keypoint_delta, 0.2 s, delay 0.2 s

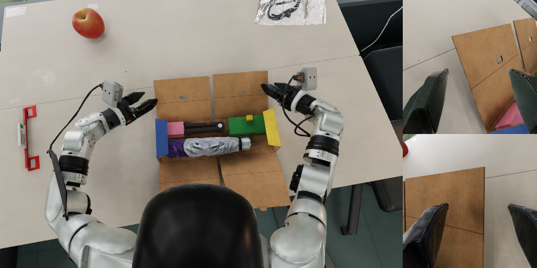R 199 609 342, -58 41 70, 78 51 35, 57. L -147 598 300, 69 30 66, 71 -43 -55, 58. Camera 671, 0 95 31, 100 0 0

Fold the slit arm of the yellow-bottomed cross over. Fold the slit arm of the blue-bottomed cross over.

R493502509496489502501496506 L503510511491487518497493504
